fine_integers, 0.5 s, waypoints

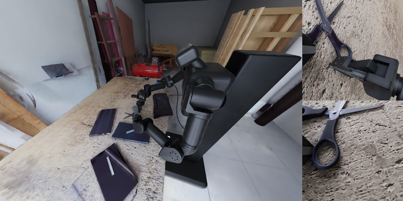R 449 -40 17, 9 33 -94, -28 -90 -34, 0. L 438 51 30, 38 -72 -58, -88 -47 0, 0. Camera 145 573 700, 21 -76 -62, -96 -27 0
44932,-3992,1701,-27605,4170,-635,0,43794,5141,3011,20917,-12592,10747,0

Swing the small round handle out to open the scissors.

47702,-5843,1813,-27612,4249,-681,0,43555,5186,2622,20971,-12585,10608,0
